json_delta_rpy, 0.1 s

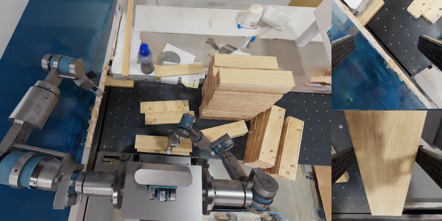R 240 -1 118, 1 21 -98, -100 0 -1, 89. L 457 376 456, 29 1 -96, -66 -73 -21, 93. Camera 56 2 1241, 35 1 -94, 6 -100 1

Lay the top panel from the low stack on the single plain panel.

{"right": {"position": {"x": -0.3, "y": -0.1, "z": 0.7}, "grip": 0.81}}
